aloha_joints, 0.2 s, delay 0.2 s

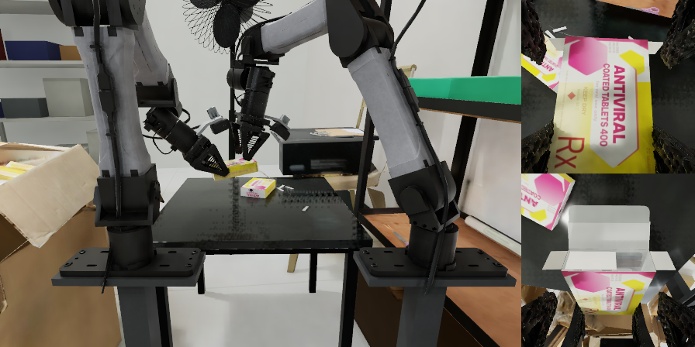R joints 40 119 109 -74 -13 114, 297 75 141, -7 24 -97, -96 -28 0, 88. L joints 4 85 47 -38 46 69, 278 128 106, 21 -71 -68, -95 -30 2, 71. Camera -423 26 280, 97 1 -26, 1 -100 -1
[0.076, 1.475, 0.819, -0.668, 0.802, 1.213, 0.75, 0.701, 2.081, 1.904, -1.294, -0.229, 1.991, 0.93]

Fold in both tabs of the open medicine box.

[0.076, 1.475, 0.819, -0.668, 0.802, 1.213, 0.70, 0.702, 2.077, 1.873, -1.272, -0.221, 1.983, 0.94]
